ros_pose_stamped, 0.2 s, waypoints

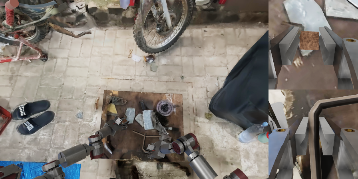R 313 -61 54, 10 36 -93, 96 -28 -1, 14. L 502 90 38, 53 -38 -76, -58 -81 0, 27. Camera 48 2 1450, 43 3 -90, 6 -100 0
right_pose: {position: {x: 0.3133, y: -0.0606, z: 0.0538}, orientation: {x: -0.786, y: -0.589, z: -0.150, w: 0.118}}
right_gripper: {position: 0.0143}
left_pose: {position: {x: 0.5021, y: 0.0904, z: 0.0375}, orientation: {x: 0.893, y: -0.287, z: 0.331, w: 0.104}}
left_gripper: {position: 0.0271}

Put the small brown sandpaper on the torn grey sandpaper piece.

right_pose: {position: {x: 0.3143, y: 0.0095, z: 0.0338}, orientation: {x: -0.783, y: -0.590, z: -0.154, w: 0.120}}
right_gripper: {position: 0.0000}
left_pose: {position: {x: 0.5064, y: 0.0867, z: 0.0315}, orientation: {x: 0.892, y: -0.289, z: 0.332, w: 0.105}}
left_gripper: {position: 0.0252}
